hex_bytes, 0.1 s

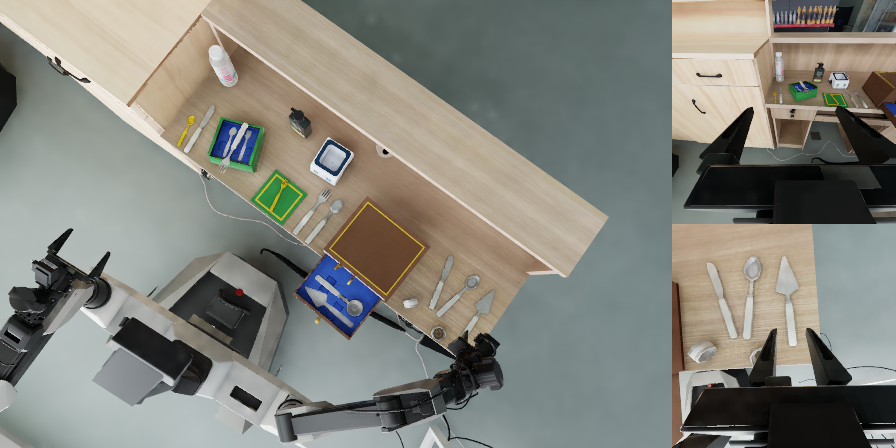R 383 1410 -154, 38 76 52, 76 7 -65, 36. L -603 1215 94, 51 9 85, 86 1 -52, 105. Camera 1499, 0 99 12, 100 0 0

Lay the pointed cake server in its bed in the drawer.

7FA81889D80182A78DA7E800800800800800800000
